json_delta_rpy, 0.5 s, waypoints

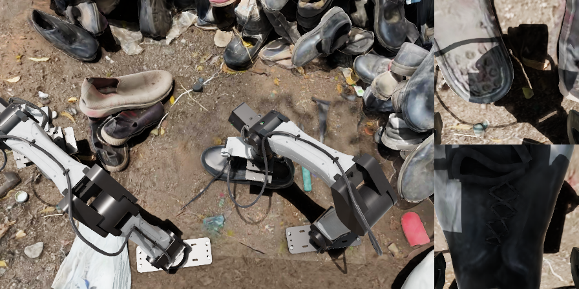R 217 -56 62, 0 -2 -100, 96 -27 0, 97. L 278 474 151, 11 6 -99, 19 -98 -4, 97. Camera -64 93 1063, 33 -4 -94, -12 -99 0

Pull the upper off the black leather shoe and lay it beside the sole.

{"right": {"position": {"x": -21.6, "y": -50.0, "z": 35.9}, "rotation": {"roll": 19.7, "pitch": -4.1, "yaw": -0.2}, "grip": 1.00}, "left": {"position": {"x": -24.0, "y": -176.6, "z": 20.4}, "rotation": {"roll": -1.5, "pitch": -9.0, "yaw": -37.2}, "grip": 1.00}}
